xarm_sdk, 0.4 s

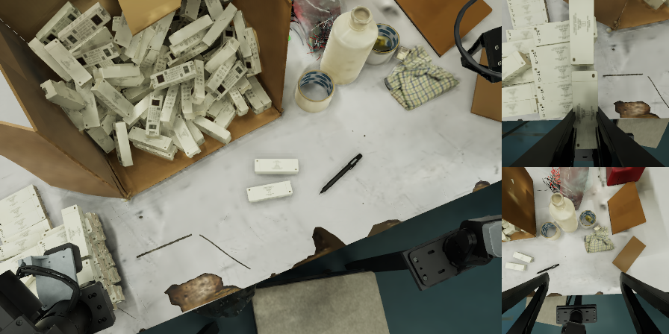R 269 -357 304, 47 -2 -88, -2 -100 1, 98. L 182 356 132, 35 1 -94, -1 -100 -1, 27. Camera 100 106 754, 29 -12 -95, -37 -93 0
right.set_servo_cartesian([269.1, -357.4, 304.1, 179.3, -28.2, -1.0])
right.set_gripper_position(850)
left.set_servo_cartesian([182.0, 356.5, 131.6, -179.4, -20.7, -0.7])
left.set_gripper_position(231)

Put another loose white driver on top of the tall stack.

right.set_servo_cartesian([269.2, -357.4, 304.3, 179.3, -28.2, -1.1])
left.set_servo_cartesian([180.0, 356.0, 122.7, -179.9, -19.2, -0.4])
left.set_gripper_position(136)
